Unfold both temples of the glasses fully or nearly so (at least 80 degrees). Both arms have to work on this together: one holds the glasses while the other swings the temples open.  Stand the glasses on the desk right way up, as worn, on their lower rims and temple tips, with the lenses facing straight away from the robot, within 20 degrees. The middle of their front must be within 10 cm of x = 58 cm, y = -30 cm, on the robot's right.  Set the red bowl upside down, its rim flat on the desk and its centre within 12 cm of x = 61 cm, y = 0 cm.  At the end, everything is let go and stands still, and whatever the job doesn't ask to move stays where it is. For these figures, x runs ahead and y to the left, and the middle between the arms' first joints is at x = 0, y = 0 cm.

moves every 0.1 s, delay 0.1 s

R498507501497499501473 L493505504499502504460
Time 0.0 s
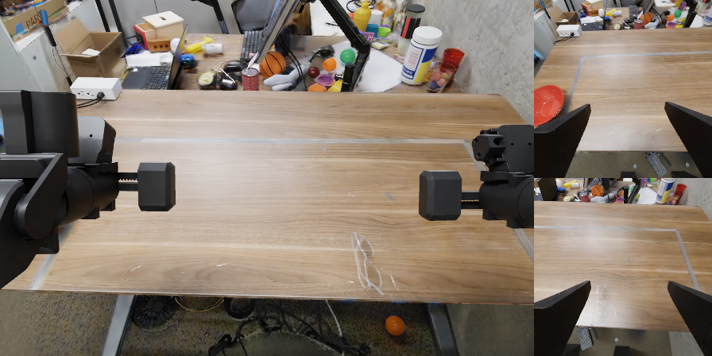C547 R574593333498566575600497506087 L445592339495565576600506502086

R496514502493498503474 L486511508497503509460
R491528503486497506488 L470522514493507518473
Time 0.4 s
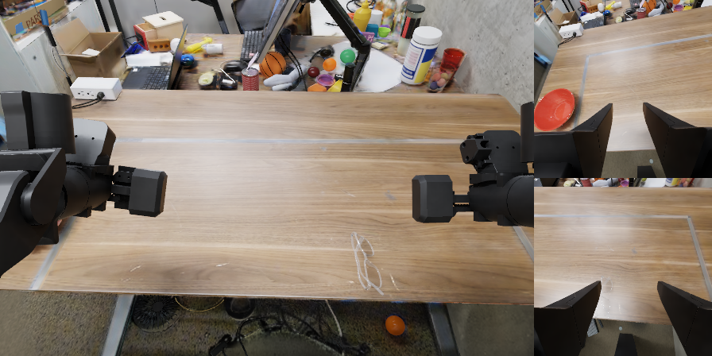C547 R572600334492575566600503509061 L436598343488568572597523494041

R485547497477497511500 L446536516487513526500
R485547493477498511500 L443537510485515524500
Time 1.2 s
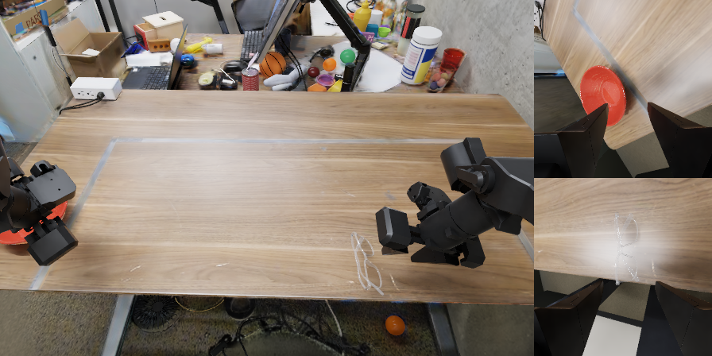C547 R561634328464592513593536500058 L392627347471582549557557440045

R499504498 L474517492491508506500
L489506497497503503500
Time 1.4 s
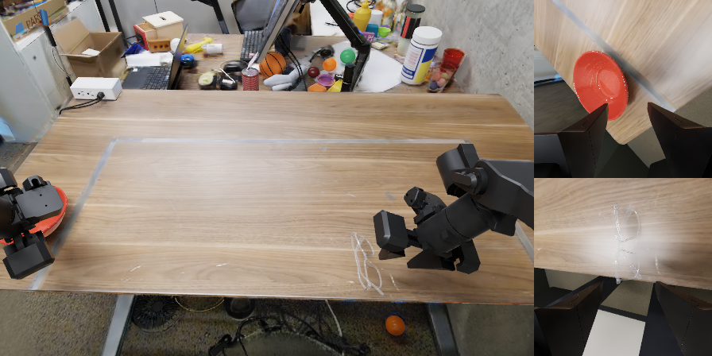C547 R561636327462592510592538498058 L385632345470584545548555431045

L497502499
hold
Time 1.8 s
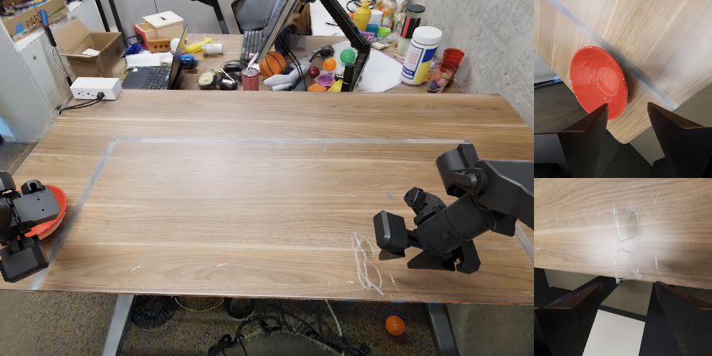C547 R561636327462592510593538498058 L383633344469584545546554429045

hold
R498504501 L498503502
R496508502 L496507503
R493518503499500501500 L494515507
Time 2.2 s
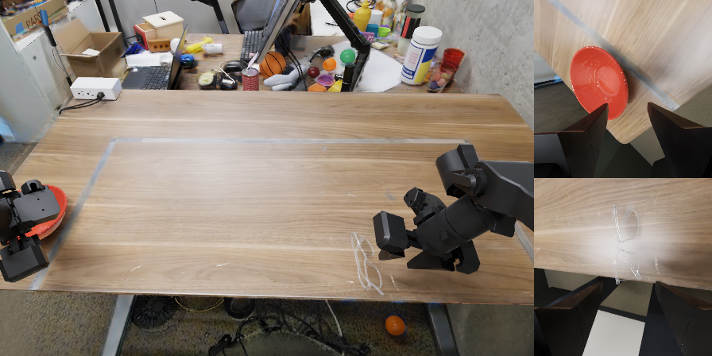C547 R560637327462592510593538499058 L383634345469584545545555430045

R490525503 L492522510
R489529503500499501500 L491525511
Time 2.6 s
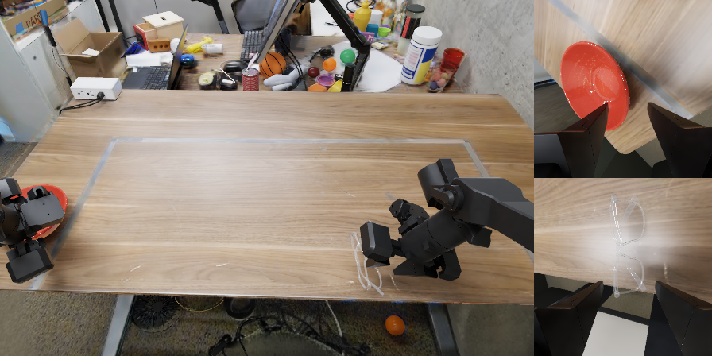C547 R556647328462592510592539500058 L380643348469584545546554430045

R492518502 L493518509500499500492
R495512501500500501500 L495513507500500500485
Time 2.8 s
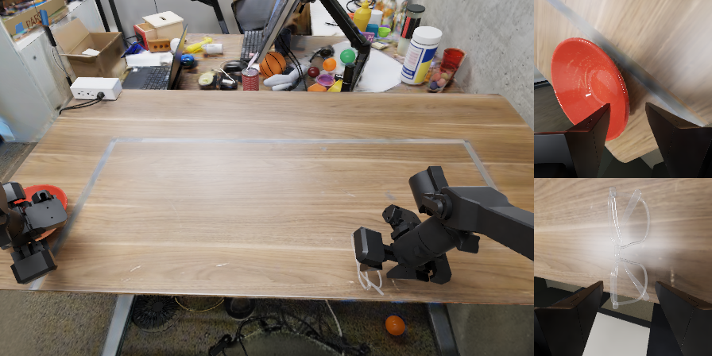C547 R555651329461592510592539500058 L378647350469584544546554430036

R497508501 L496511506500500500489
R498505500500500500492 L498508504500500500485
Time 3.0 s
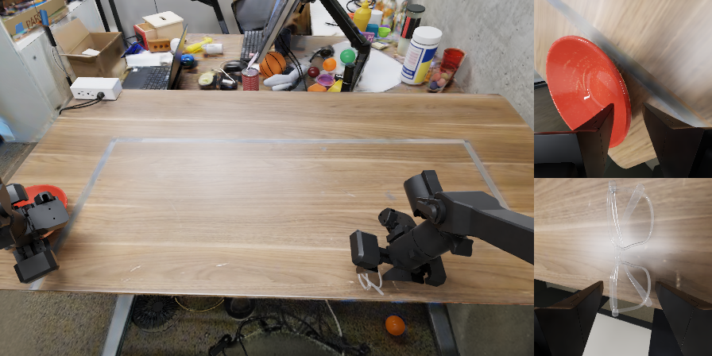C547 R554653329461592510592539500058 L377650351469584544546554430023

R499503500500500500492 L498505502500500500489
R500501500500500500485 L499502501500500500487
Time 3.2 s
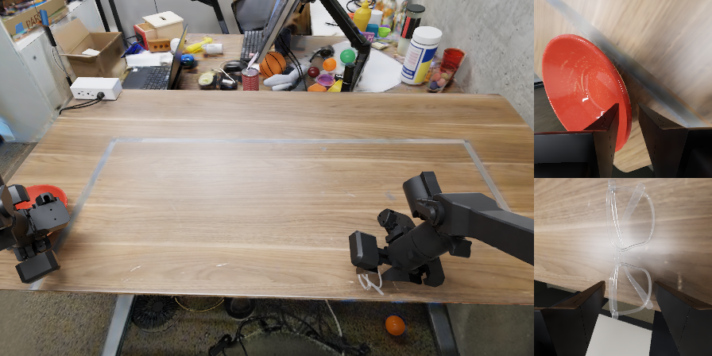C547 R553654329461591510592539500051 L377651352469584544546554430013

R500501500499500500485 L500502500500500500495
R500501500500500500485
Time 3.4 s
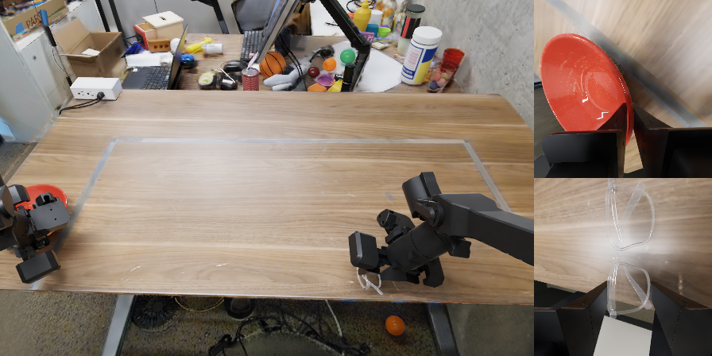C547 R553654329461591510592539500043 L377651352469584545546554430003

R500500500500500500485
R500500499500500500485
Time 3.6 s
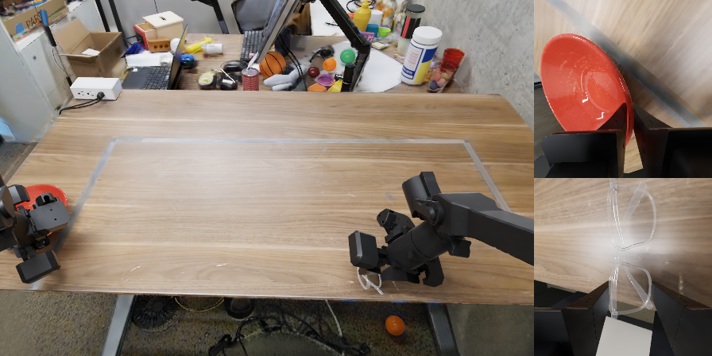C547 R553654329461591510592540500040 L377651352469584545546555430003

R500500500500500500492
R500501500499500500492
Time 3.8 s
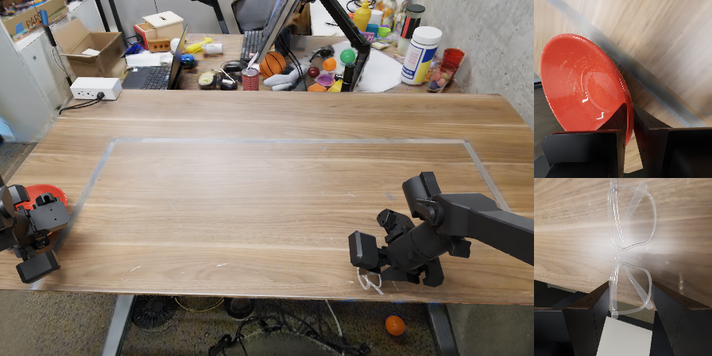C547 R553654329461591510592540500039 L377651352469584545546555430003

R500498500500501500492 L501497501
R500494500 L502493502501499499497
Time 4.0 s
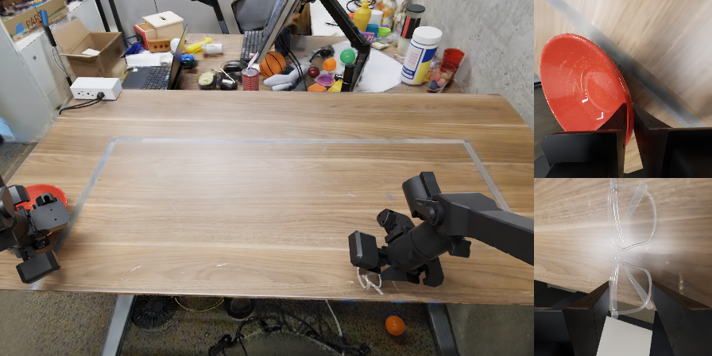C547 R553654329461591510592540500039 L377651352469584545546554430003

R497491499499507500490 L514487508506494497497
R494488501500513500490 L525483514512490495497
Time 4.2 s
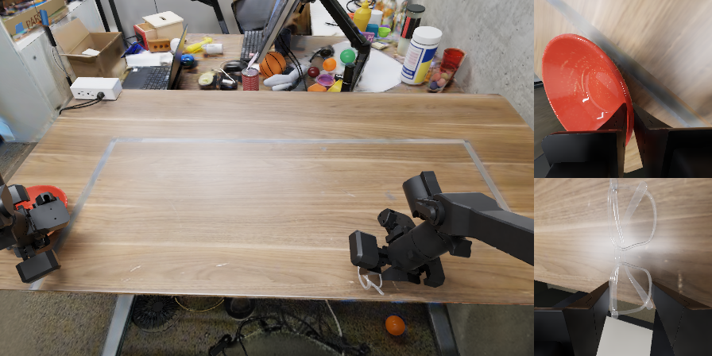C547 R553653329461592510592539498039 L378650352469584544548554431003

R489488502500520501490 L539482522519485491497
R487490502500524502490 L548483526524482488497
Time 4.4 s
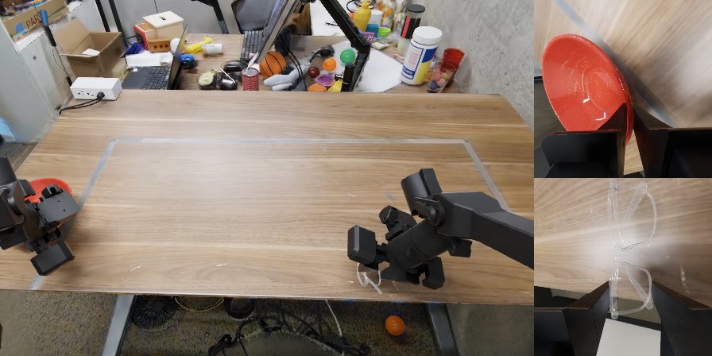C547 R552650329463592514591539488039 L384647355469581550556558441003

R487491502500527502490 L554482527526481483497
R487492503500528501490 L554481527526482481497
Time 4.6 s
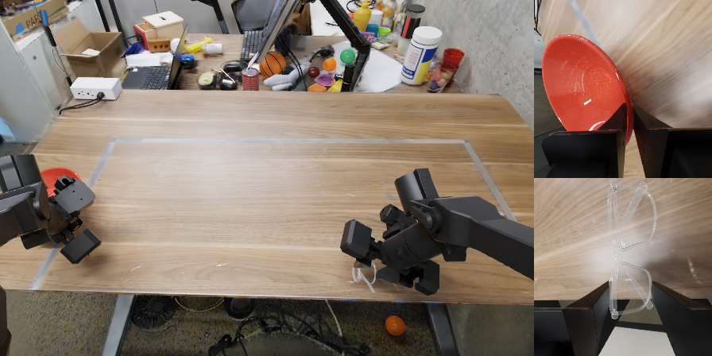C547 R549649329466592521588539472039 L394644361469575558568560459003

R487493504500528501490 L553479527526484479497
R487494505500528502490 L554478527526485477497
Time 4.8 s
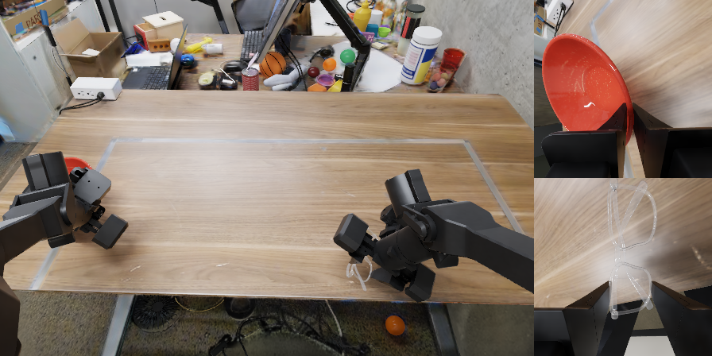C547 R546647329471592527581539456039 L404641366470568567580556478003

R488497505500527502490 L553476527525487474497
R488497506500527502490 L553475526524489472497
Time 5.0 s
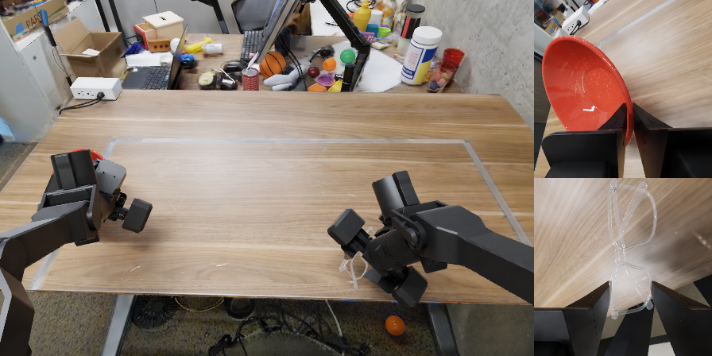C547 R544647330477592533571539441039 L415637371474560575589544496003

R489499507500528502490 L552474525522491470497
R490500508500528502490 L552472525521493470497
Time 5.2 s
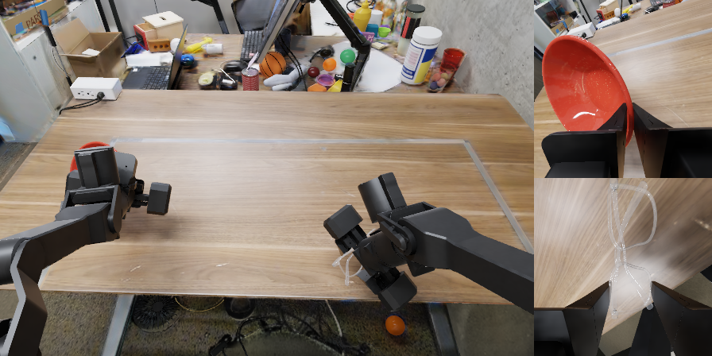C547 R541646331483591537559539429039 L425633376478552582596526509003

R490502508500527501490 L552472526520495468497
R490502509500527501490 L552472526520496466497
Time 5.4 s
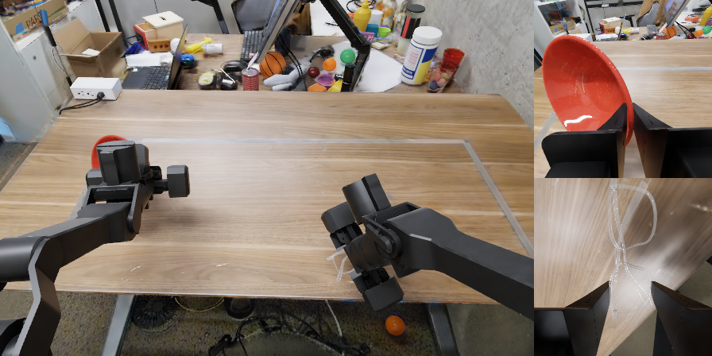C547 R539647332491591540543540419039 L436628381484544588599503516003

R491505508499527502490 L553474526518498464497
R492506508500527502490 L554477526517500462497
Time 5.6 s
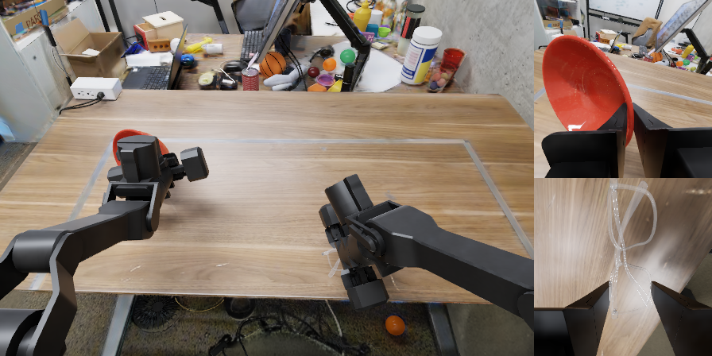C547 R537648334499591541528540413039 L446624386491536593596478518003

R493507508500526501490 L556483526516503460497
R494506508500524501490 L555487527515505459497
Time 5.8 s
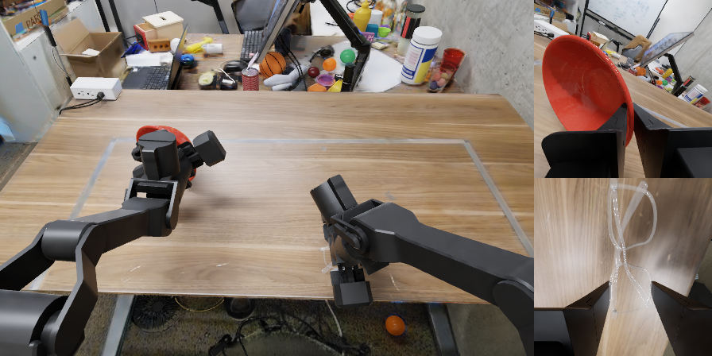C547 R535649335506591541511540409039 L458621392498526596586452515003

R496506506500517501490 L555493526512508458497
R498507504500510501490 L555496526511509458497
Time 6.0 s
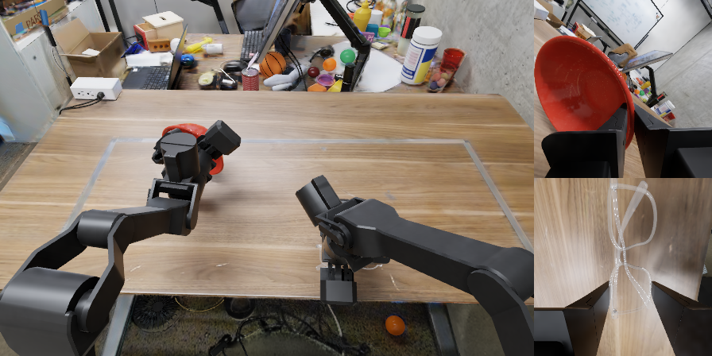C547 R533650337512591539497540408039 L469620397508516598569428506003

R499506502500504500490 L554502526509511458497
R499506501 L554505525507513458497
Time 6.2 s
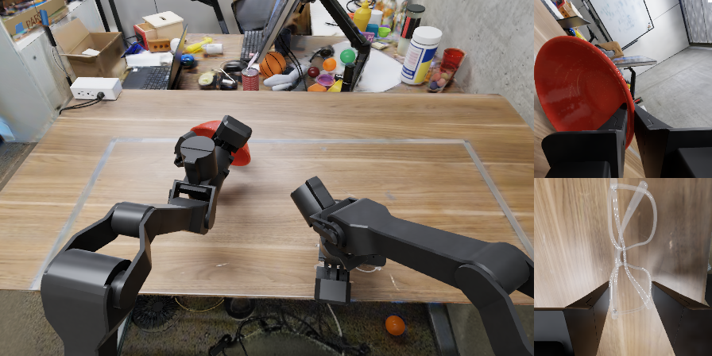C547 R533652337515591539492540409039 L481621403517506598545411497003

R499504501 L544510520505513466497
R499503500 L535511515504511473497
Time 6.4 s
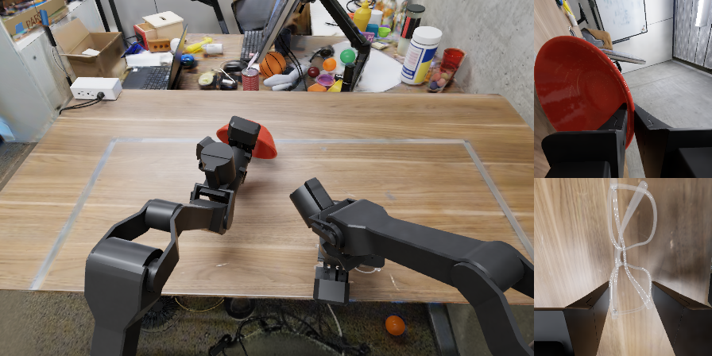C547 R533653337515591539491540409039 L492624408525496597518402491003

L520510509502506485497
L509507504501503492497
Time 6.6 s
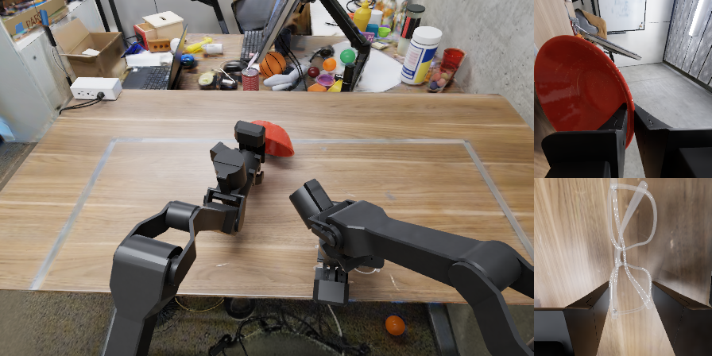C547 R533653337515591539491540409039 L499627411530490595502401489003

L503504501
L501503500
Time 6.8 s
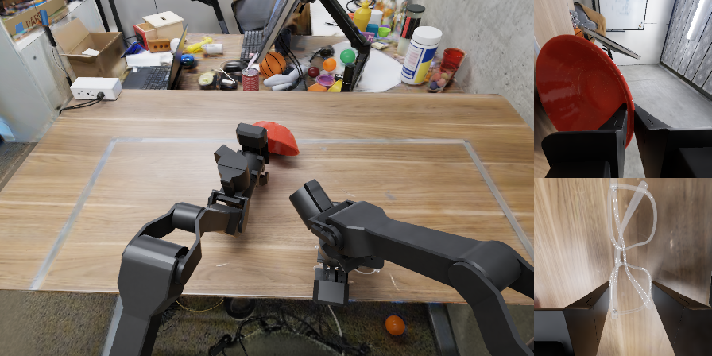C547 R533654337515591539491540409039 L500628411531488594498401488003

hold
hold
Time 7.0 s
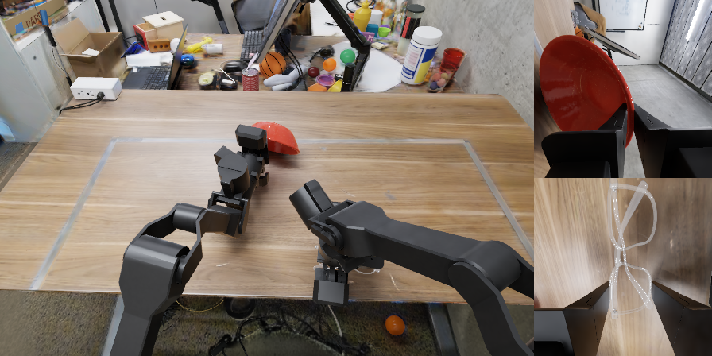C547 R533654337515591539491540409039 L500628411531488594497401488003

hold
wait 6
R500500500500500500519 L499500499500500500517
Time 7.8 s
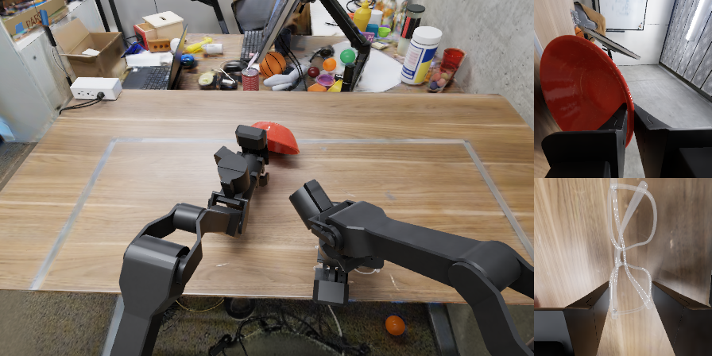C547 R533654337515591539491540409039 L500629411531488594497401488003

R500500500500500500519 L499502497498500501517
R500499500500500500514 L499502493497500502515
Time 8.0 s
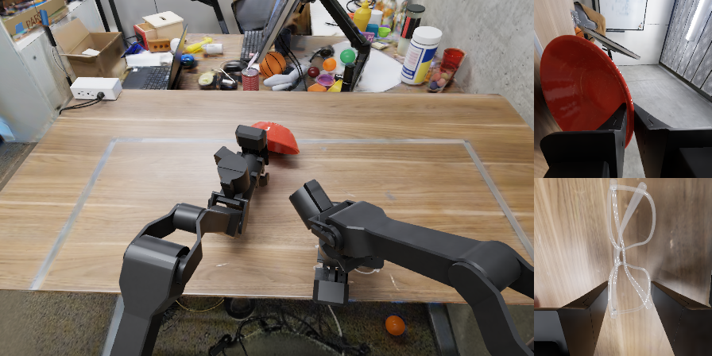C547 R533654337515591539491540409052 L500629411531488594497401488013

L498502491496500503500
R500496498 L497503489495499507523
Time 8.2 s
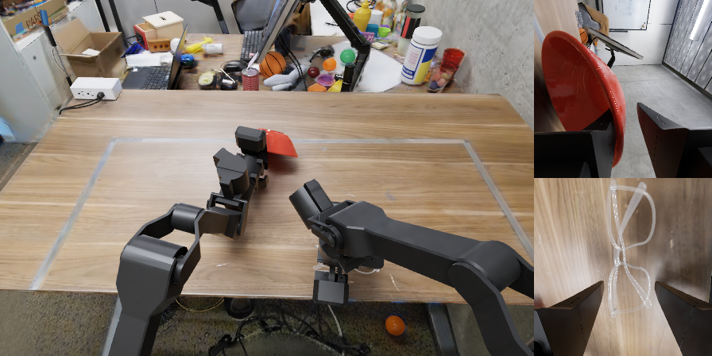C547 R533654337515591539491540409057 L499630409531491595499400491020

R499491497 L498504488495499510525
R498482492 L501506487495499517537
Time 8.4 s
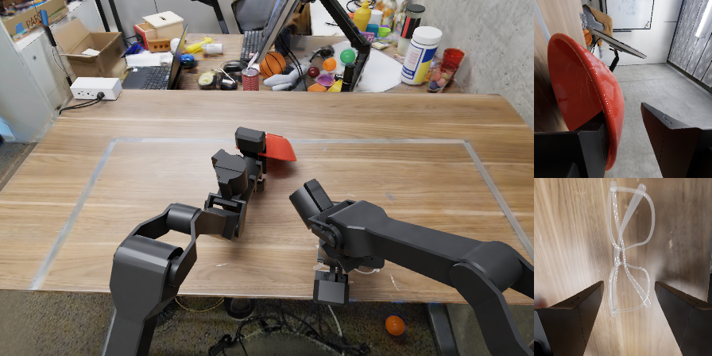C547 R533653337515591539491540409057 L499630407531496595504400494039

R497475489 L502508487496500522520
R501470490498493498500 L505512486497501528512
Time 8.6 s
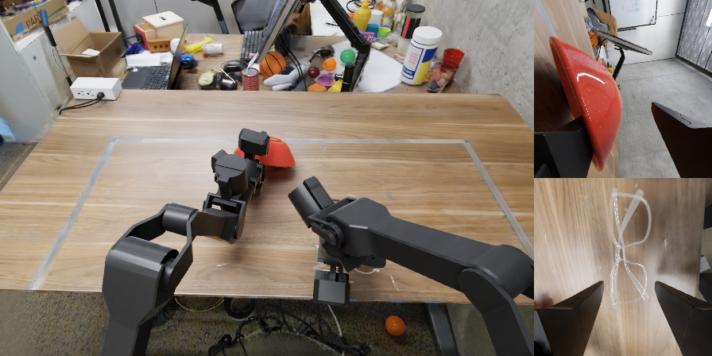C547 R532649335515591539491540409057 L499632404531503595517401498063

R507469493496486495500 L507515485497501533500
R518472499493472490500 L510518485497503538518
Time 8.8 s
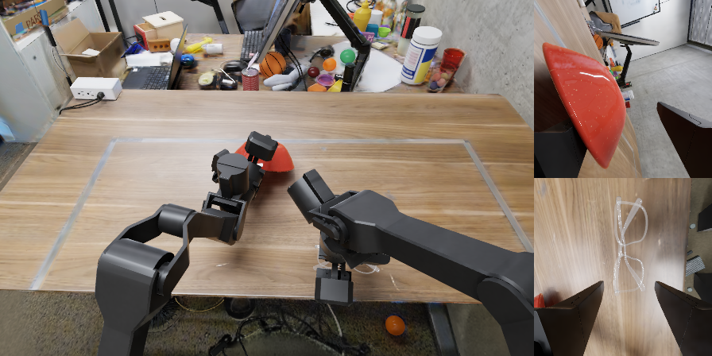C547 R533643334514591538497539408057 L499634402531512594536407500068

R526475505490462488500 L511521486497505540519
R530477506490456488500 L510525486496508541509
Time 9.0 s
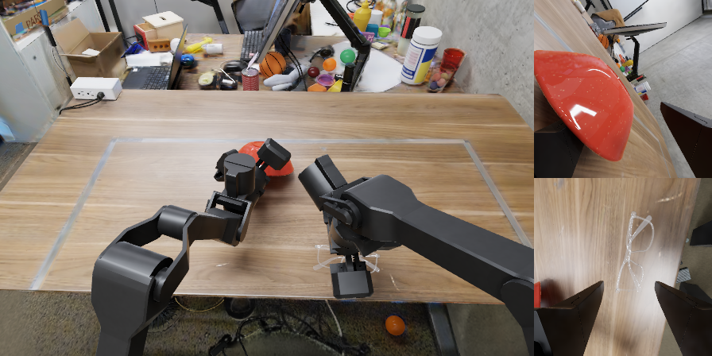C547 R537637334512593535519533407057 L501638398529522593560420500082

R530476505491455489500 L507527486496510542500
R530477504493454491500 L504527487495512540500
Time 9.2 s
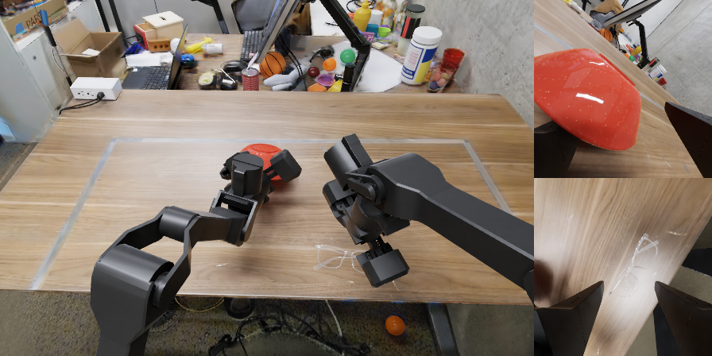C547 R543632335508595531549523416057 L503643395527533590580440497086

R530477503494453492500 L503524488494514537500
R531479501496453493492 L501522489492514532500
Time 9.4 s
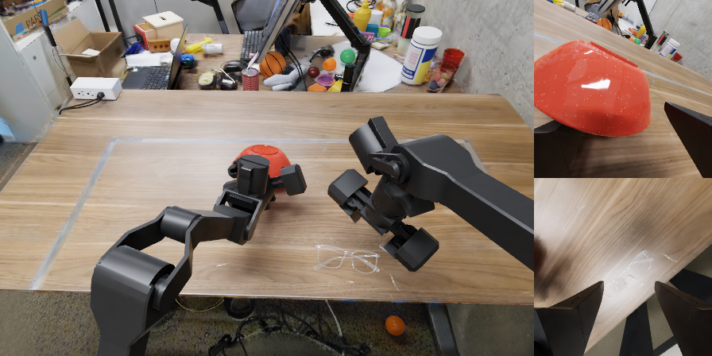C547 R550627337503596527574516435057 L503648393525544586593464491085

R530479499497453494492 L501521489491514529500
R529480498500453496485 L499517490490511523500
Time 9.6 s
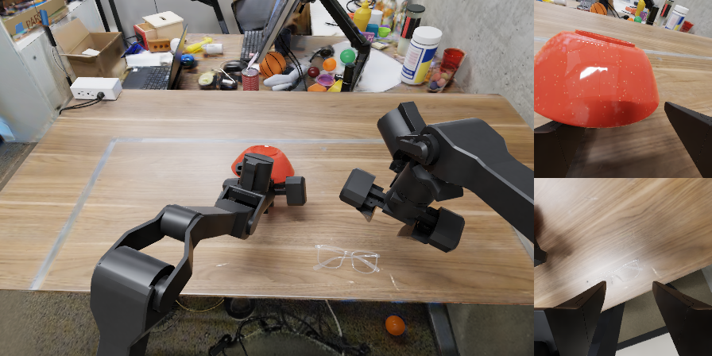C547 R556623337498597524592511462049 L503652391523554581597484483085

R530480497502452497485 L499515491488509518500
R529481496504453497485 L497510491491506511500
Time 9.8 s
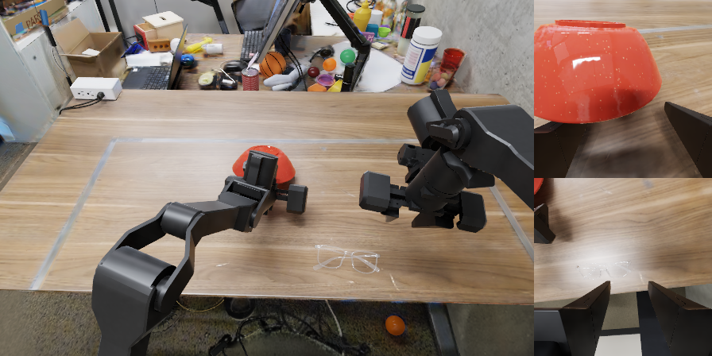C547 R562619337491597521599510494034 L503655389520563575597497476085

R528481494506453497485 L497506489494504506500
R527483493508454497485 L496503488497502503500
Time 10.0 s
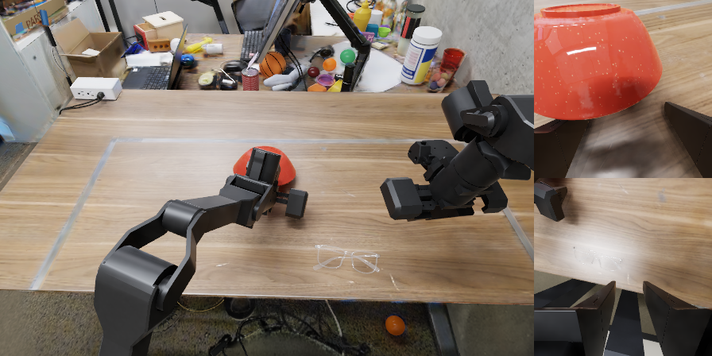C547 R568615337485597520596510527022 L502658387518569570596503472085

R526483492510453497491 L496501487
R526483491513454496492 L497500487
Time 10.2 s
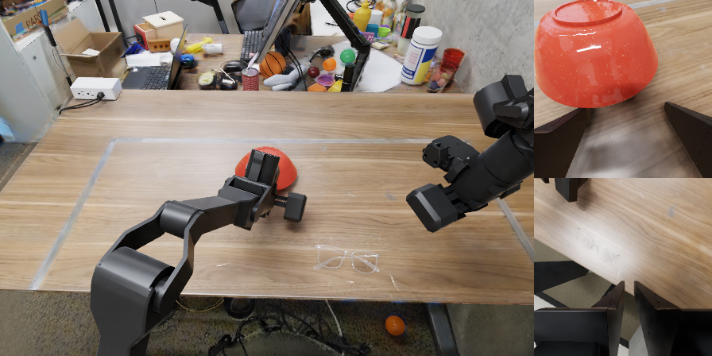C547 R574612336478596519582507557009 L501658384518571568596504471085

R525483490515455496494 L497499488
R521486491514463497500 L496500486
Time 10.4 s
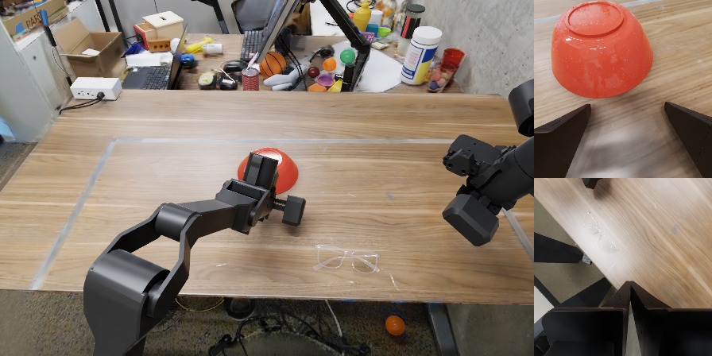C547 R579608335473594520559500581000 L501658382518571568596504471085

R516489493512470497500 L495501485
R508494496507484498500 L496500487
